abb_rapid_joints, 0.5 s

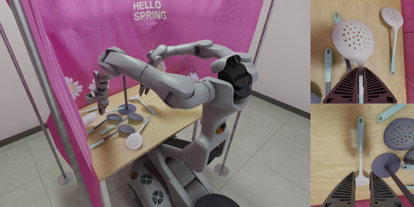R joints 7 -27 -99 -73 -27 36 59, 645 -48 115, 32 8 -94, -2 100 8, 43. L joints -34 31 155 -79 131 -13 35, 661 303 91, 30 1 -95, 95 -8 30, 13. Camera -391 696 897, 63 -53 -57, -64 -77 0
T_ROB_R: MoveAbsJ [6.8,-26.6,-99.5,-73.3,-27.4,36.4,58.7], vmax, fine, tool0;
T_ROB_R: g_MoveTo 42.9;
T_ROB_L: MoveAbsJ [-34.5,30.7,154.6,-79.4,130.9,-13.4,35.4], vmax, fine, tool0;
T_ROB_L: g_MoveTo 13.2;

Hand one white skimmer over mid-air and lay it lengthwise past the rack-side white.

T_ROB_R: MoveAbsJ [8.5,-33.6,-99.8,-84.5,-29.1,38.8,58.1], vmax, fine, tool0;
T_ROB_R: g_MoveTo 43.8;
T_ROB_L: MoveAbsJ [-39.5,30.5,155.4,-88.7,135.0,-8.7,35.8], vmax, fine, tool0;
T_ROB_L: g_MoveTo 0.0;
